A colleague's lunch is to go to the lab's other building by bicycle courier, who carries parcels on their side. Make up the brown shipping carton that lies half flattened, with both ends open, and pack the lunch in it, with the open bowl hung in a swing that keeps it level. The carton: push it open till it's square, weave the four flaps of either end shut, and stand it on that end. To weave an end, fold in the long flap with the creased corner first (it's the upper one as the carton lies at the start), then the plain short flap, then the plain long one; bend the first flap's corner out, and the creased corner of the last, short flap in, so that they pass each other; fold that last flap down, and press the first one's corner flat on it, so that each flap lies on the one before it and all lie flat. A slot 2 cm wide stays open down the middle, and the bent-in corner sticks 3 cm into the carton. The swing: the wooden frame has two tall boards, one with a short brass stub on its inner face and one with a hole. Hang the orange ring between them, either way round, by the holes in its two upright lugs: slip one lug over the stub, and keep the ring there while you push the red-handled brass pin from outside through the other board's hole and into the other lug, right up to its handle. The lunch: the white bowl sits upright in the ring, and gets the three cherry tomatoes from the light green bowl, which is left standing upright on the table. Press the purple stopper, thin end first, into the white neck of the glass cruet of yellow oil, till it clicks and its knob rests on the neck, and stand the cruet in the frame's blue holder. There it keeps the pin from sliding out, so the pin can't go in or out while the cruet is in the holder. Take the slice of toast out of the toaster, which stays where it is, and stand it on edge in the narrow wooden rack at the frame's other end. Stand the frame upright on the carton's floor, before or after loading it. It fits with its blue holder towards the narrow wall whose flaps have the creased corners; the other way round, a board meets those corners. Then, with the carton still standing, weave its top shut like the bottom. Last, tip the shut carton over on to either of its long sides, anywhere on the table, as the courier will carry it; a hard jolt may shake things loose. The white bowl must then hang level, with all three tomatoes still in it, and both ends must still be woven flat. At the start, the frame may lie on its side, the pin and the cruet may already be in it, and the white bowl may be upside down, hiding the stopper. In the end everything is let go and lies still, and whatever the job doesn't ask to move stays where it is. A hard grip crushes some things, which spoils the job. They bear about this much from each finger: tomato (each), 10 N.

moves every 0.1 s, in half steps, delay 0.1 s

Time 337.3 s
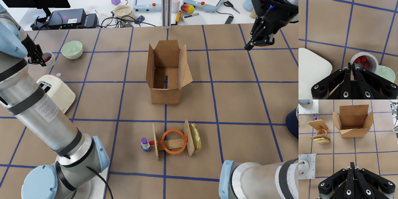C560 R582618367474597502508500600000 L343664406500600500489500599008

L511450495
L511450497
L511450497
L511450497
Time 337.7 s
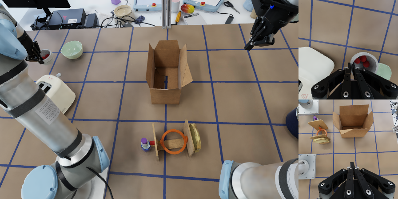C560 R582618367474597502508500600000 L345658405500600500489500599008

L511450497
L511450495
L511452495
L511452495
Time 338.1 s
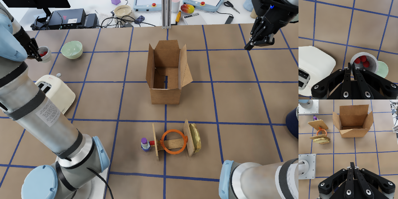C560 R582618367474597502508500600000 L346653405500600500489500599008

L511452495
L511450495
L511450495
L511450495
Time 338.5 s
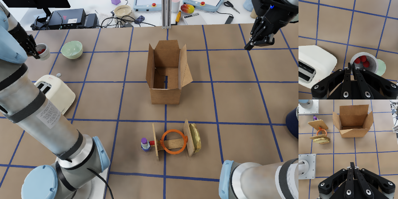C560 R582618367474597502508500600000 L347647404500600500489500599008

L511450497
L513450496
L519456492
L525462486
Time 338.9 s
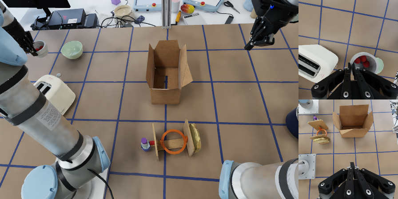C560 R582618367474597502508500600000 L349641403500600500489500599008

L530468483
L534470480
L535474477
L535476477
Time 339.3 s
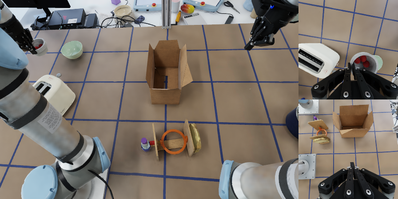C560 R582618367474597502508500600000 L352637401500600500489500599008

L537476476498502501492
L534478480
L535484479
L535490477
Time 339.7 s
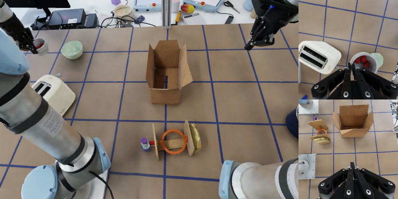C560 R582618367474597502508500600000 L356634398500600500489500599008

L539496476
L540498473
L540500473
L540500473
